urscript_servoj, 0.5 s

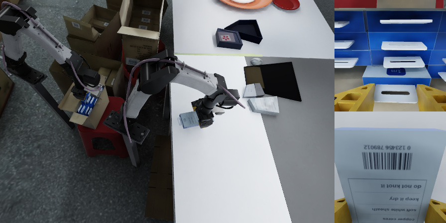R joints -57 111 81 -65 -2 -11, 188 -591 67, -1 9 -100, -72 -70 -5, 66. L joints -76 118 61 -37 3 0, 71 9 -53, -5 6 -100, -97 -24 4, 40. Camera -275 -604 865, 46 17 -87, 47 -88 7
servoj([-0.9979, 1.9397, 1.4185, -1.1338, -0.0274, -0.1980]) # right
rq_move(76) # right
servoj([-1.3264, 2.0665, 1.0562, -0.6377, 0.0477, 0.0071]) # left
rq_move(147) # left

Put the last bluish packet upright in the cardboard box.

servoj([-0.6448, 1.8293, 1.3081, -1.1848, -0.3134, 0.2967]) # right
rq_move(90) # right
servoj([-1.3147, 2.1034, 1.0572, -0.6193, 0.0775, 0.0342]) # left
rq_move(161) # left
